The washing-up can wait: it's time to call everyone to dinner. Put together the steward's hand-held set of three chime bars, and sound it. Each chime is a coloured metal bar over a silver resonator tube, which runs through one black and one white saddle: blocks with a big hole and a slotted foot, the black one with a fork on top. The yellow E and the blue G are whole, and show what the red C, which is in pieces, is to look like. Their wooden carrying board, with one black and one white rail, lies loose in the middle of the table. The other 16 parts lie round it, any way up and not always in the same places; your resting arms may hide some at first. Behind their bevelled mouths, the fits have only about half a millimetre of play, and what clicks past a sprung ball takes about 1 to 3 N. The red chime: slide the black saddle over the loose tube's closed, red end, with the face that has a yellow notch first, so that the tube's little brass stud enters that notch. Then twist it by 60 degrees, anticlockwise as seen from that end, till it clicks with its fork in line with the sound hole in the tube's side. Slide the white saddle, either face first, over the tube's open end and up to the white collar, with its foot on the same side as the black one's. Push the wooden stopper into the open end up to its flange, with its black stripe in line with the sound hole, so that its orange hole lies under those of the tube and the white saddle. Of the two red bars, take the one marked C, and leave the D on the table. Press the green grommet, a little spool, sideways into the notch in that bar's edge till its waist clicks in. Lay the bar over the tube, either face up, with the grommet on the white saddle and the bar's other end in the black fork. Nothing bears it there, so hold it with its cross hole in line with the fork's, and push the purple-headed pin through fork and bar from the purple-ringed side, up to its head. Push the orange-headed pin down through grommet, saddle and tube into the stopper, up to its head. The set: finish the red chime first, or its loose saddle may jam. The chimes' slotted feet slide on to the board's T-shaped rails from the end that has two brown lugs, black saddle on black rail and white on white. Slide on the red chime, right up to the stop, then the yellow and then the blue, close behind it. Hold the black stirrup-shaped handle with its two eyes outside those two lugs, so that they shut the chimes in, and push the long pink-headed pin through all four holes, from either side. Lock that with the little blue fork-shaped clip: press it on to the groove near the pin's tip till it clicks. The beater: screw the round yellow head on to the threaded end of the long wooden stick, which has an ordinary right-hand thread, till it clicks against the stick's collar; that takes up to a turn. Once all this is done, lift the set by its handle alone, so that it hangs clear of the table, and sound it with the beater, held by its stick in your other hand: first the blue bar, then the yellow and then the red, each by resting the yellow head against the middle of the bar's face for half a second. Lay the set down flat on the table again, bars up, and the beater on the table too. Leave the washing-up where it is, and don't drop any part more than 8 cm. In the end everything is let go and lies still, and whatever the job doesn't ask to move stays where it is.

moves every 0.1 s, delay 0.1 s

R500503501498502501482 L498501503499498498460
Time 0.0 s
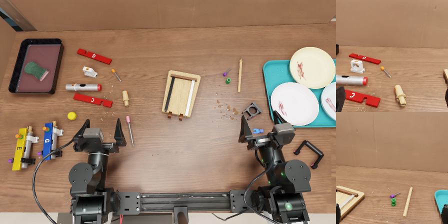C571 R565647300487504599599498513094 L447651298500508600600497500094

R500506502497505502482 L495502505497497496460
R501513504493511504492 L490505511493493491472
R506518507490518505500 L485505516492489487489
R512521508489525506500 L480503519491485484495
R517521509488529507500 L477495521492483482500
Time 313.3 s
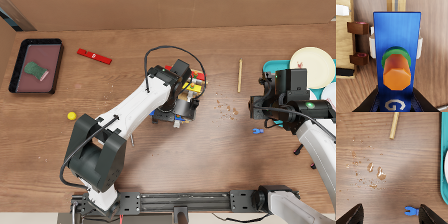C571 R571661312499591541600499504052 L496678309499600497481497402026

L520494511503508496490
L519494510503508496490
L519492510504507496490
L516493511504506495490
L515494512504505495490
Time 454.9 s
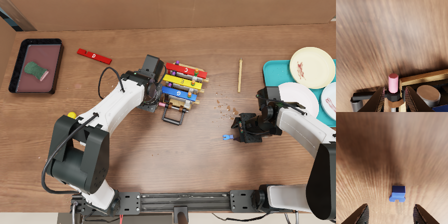C571 R557691294461592499509503400043 L483683326507597522530477593020

R497513493497500497500
R497515492496500497500
R497515493496499497500
R497515492495499497500
R498512492495499497500
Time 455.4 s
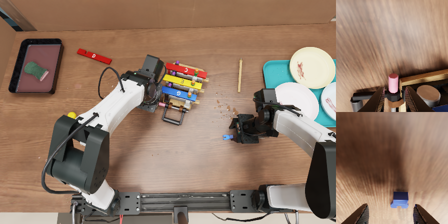C571 R556694295461592500507503400043 L483683326507597522530477593020

R500510492496498497500
R500508493497498497500
R500508493497498497500
R500508493497498497500
R500507494497498497500
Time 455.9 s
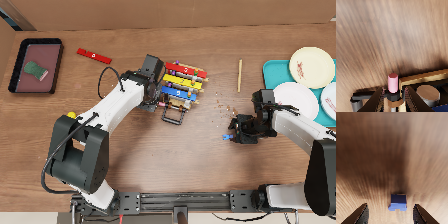C571 R556695294461592500507502400043 L483683326507597522530477593020

R501506495497499497500
R501504497
R501502498
hold
hold
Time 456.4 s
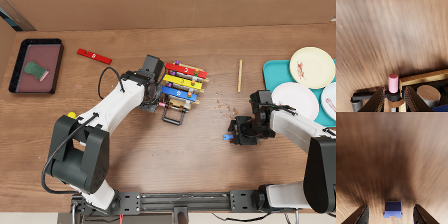C571 R556697293463593497508500400043 L483683326507597522530477593020

hold
hold
R499500499500500500460
R499500500500500500460
R500500501500499500483
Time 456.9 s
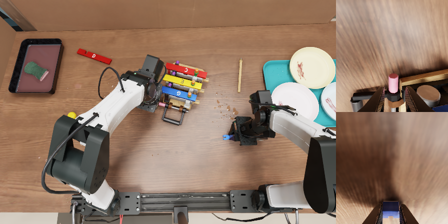C571 R556697293463593496508499400015 L483683326507597522530477593020

R500500501501499500489
R500500501501499500489
R500500501500500500489
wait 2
R500494501 L504500498503502500500
R500487501 L508500495505503500500
R499479503503497500490 L515499488510506499500
R498471507507495499490 L522493483515509499500
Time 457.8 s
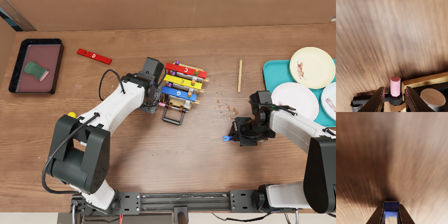C571 R556696291464593494508496400013 L483685325507597523531476592020

R494471517515490499490 L528487479520512498500
R491475521518486498490 L529485479522512498500
R489481518519482498490 L527487477522512498500
R489484518520480497490 L526489476521512499500
R489486516521479497490 L525490476521512500500
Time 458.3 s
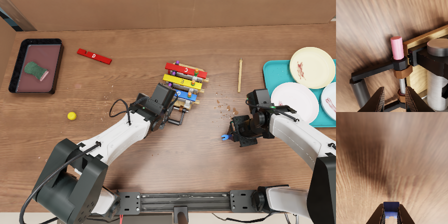C571 R553690293466594501523509403013 L495685317518587546541451577020

R490488512520479496490 L525490477522512500500
R490491507518479496490 L524490478522512500500
R490492506518479496490 L523490477522512500500
R490492506518479496490 L522491478521511501500
R490491506518479496490 L520491479521510501500
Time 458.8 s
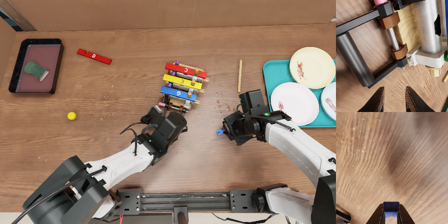C571 R547688298468593515547530417013 L507683307533570563550430552020

R490491506518479495490 L514492485517507502500
R490491506518479495490 L509495489513505503500
R491491506518478495490 L503498494508503504500
R491491507518478495490 L500500497504502504500
R490491507519478495490 L499500498503501503500
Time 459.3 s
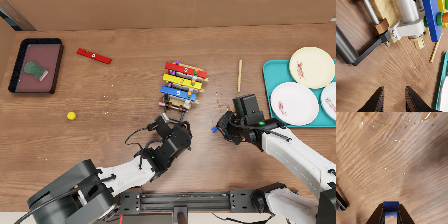C571 R543687301467590527568543441013 L513681302540558571552422534020

R489491506519478495490 L501499499503501502500
R489491505518478495490 L501499498502501502500
R489491506518478495490 L501499498
R489491506518478496490 L501498498
R488491505519477496490
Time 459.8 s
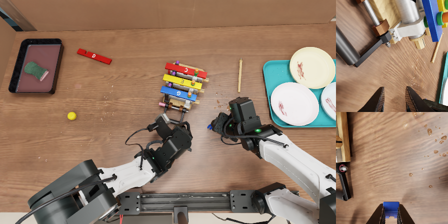C571 R538685304462585537582549471013 L513681302539557572554422533020

R488491504519477496490
R487490504519477495490
R486490504518477495490
R485490504518476496490
R485491503518476496490
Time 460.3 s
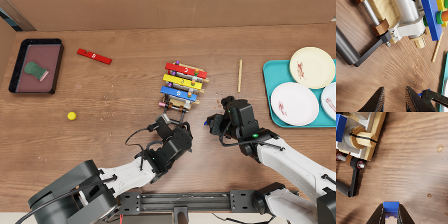C571 R533683307457577547588546505013 L513682302539557572555423532020

R485494500517475496490
R484497499516475496490
R484496499516475496490
R484496500516475496490
R484495500516475496490
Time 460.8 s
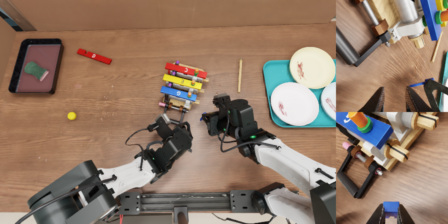C571 R529681310448569551585536538013 L513681302539557572554422532020

R485495500516475496490
R485494502517476496490
R485492503518476496490
R485491504518476496490
R484489505519475497490
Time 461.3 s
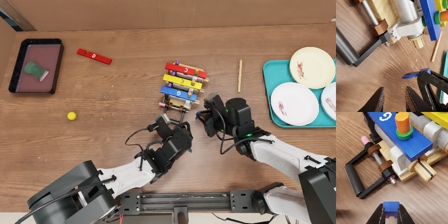C571 R523682311439563548573521565013 L513681302539557572554422532020

R483486508520475498490
R483482511521475499490
R483480513522476499490
R484480513522476499490
R484481512522476499490
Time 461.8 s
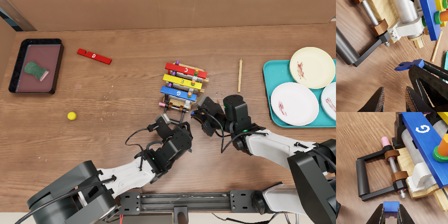C571 R518682312430559541552502585013 L513681302539557572554422532020

R487485512519480500490
R490488511516484501490
R493491510512487502490
R495490509509491503490
R496490510507493503490
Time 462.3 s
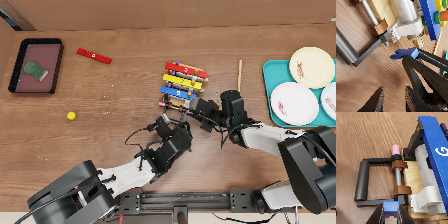C571 R515683313424555535534487593013 L513681302539557572554422532020

R497491509506495503490
R498493510505496503490
R498491509504497504490
R499489509504498504490
R499487509504498504490
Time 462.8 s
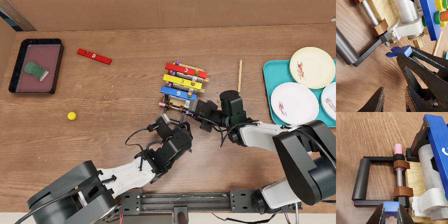C571 R514685314423555534530484594013 L513681302539557572554422532020

R499488508503498504490
R499488507502498503490
R499488507502498503490
R499489506502498503490
R499493503
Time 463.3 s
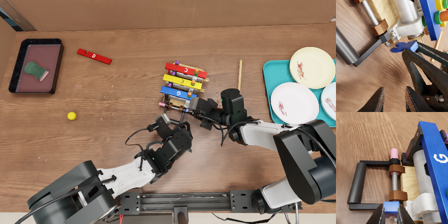C571 R514683315422552535530482594013 L513681302539557572554422532020

R499496500
R499498500
hold
hold
hold
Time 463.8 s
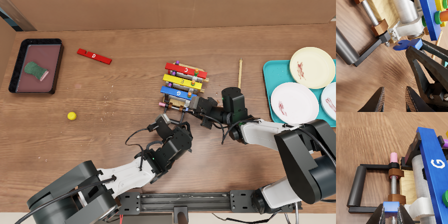C571 R513682316421551533529483594013 L513681302539557572554422532020

R500500501
R500502500500500501490
R500504501501500503490
R500507502501500504490
R502511499498500503490
R503514495496500502490
R502512495497500502490
R502511494497500501490
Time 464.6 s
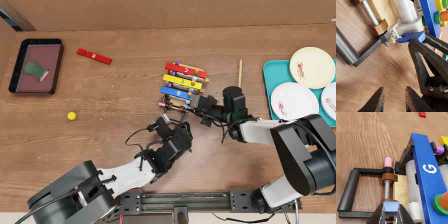C571 R513681318418546535529479593013 L513681302539557572554422532020

R502512493495500501490
R503510493496501500490
R503510493496501500490
R503510493496501500490
R502510493496501500490
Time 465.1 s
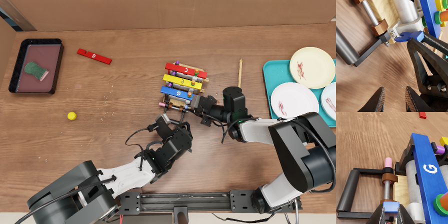C571 R513681318418545535528479594013 L513681302539557572554422532020

R503510493496501500490
R502508494496501500490
R501504497
hold
hold
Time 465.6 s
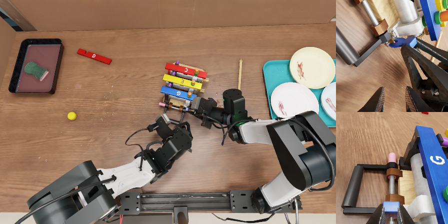C571 R514684317418546534529482594013 L513681302539557572554422532020

hold
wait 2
R500501500
R500502500
R500504501
R500505501501499500490
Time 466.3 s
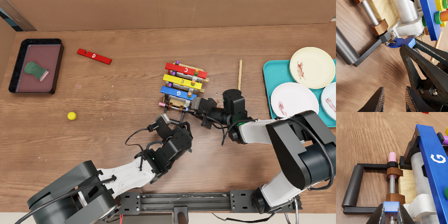C571 R514684317418546534529483594013 L513681302539557572554422532020

R499505501
R498503500
R497501500
R496500500
R496500500
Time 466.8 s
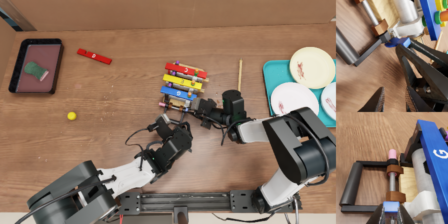C571 R514686317418546534529482594013 L513681302539557572554422532020

R497500500
R497499501
R497499501
R497499501
R498499501
R498499501
R498499501
R498499501
R498499501
R498499501
R499499502
R499499502
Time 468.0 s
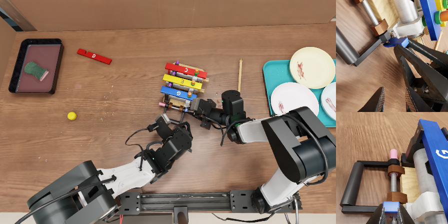C571 R513686317418546534529482594013 L513681302539557572554422532020

R499498502
R500499502
R500498502
R499498502
R500498502
R500498501
R499498501
R499498501
R500499501
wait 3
R500501501
R501503501
R502504502
R502506502
R503507502
R503508502
R503508502
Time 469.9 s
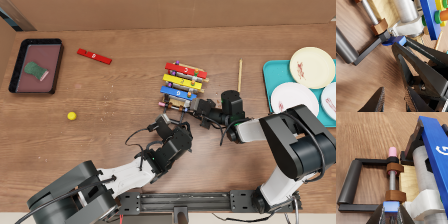C571 R513688317418546534529482594013 L513681302539557572554422532020

R503507501
R503505501
R503504500
R503502500
R503502500
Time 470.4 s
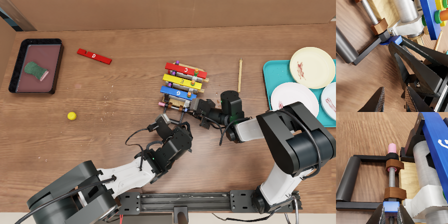C571 R513689318418546534529482594013 L513681302539557572554422532020

R502502500
R501501499
R501501499
R501501499
hold
hold
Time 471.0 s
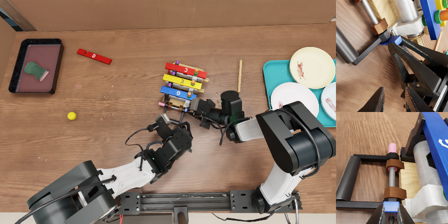C571 R513689318418546534529482594013 L513681302539557572554422532020

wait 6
R500500500500500500514
R500499500500500500511
R500499500500500500507
hold
R506496498
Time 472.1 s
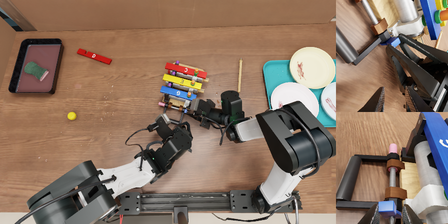C571 R513689318418546534528482594023 L513681302539557572554422532020

R512493495
R517490492
R519487489
R517487487
R514489487
